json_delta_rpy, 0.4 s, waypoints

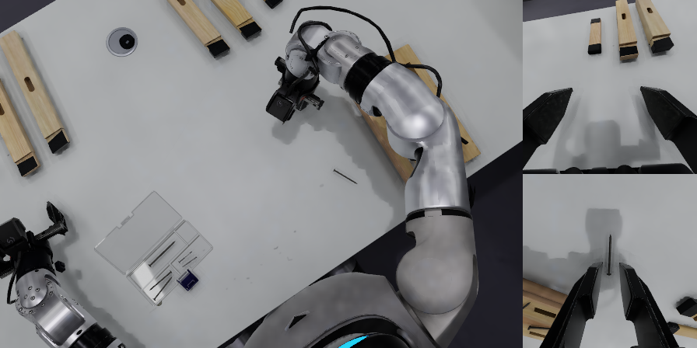R 321 -205 29, -6 12 -99, 93 36 -1, 20. L 415 278 33, 84 -1 -53, -8 -99 -10, 85. Camera 142 -9 773, 14 -10 -98, -58 -81 0

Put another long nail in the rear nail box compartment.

{"right": {"position": {"x": -3.6, "y": 4.7, "z": -20.3}, "rotation": {"roll": -0.1, "pitch": 0.0, "yaw": -0.6}, "grip": 0.17}, "left": {"position": {"x": 0.1, "y": 0.2, "z": 0.2}}}
